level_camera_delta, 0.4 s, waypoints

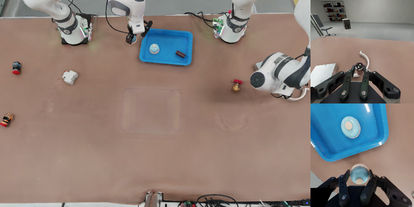R -164 964 789, -21 97 10, -42 0 -91, 64. L 716 934 422, 81 57 15, 18 0 -98, 29. Camera 1039, -2 94 34, 100 2 0

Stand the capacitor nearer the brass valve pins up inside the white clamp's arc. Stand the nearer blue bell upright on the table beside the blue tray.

R501500500500500500460 L503499503500500500471
